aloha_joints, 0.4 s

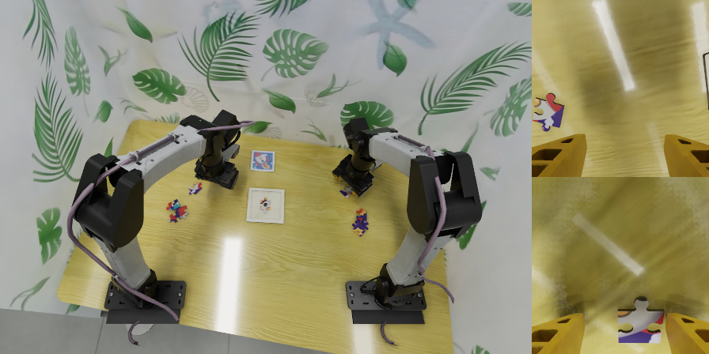R joints 10 106 66 -49 1 59, 318 -253 19, 1 0 -100, -76 -65 -1, 50. L joints -30 106 79 -61 0 -9, 300 135 76, 4 -2 -100, -36 -93 1, 49. Camera -91 11 844, 47 -1 -88, 0 -100 1
[-0.531, 1.852, 1.375, -1.059, 0.006, -0.162, 0.52, 0.178, 1.857, 1.151, -0.853, 0.009, 1.037, 0.54]

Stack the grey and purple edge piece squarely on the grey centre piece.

[-0.296, 1.822, 1.206, -0.971, 0.005, 0.396, 0.53, 0.176, 1.853, 1.108, -0.841, 0.005, 1.035, 0.53]
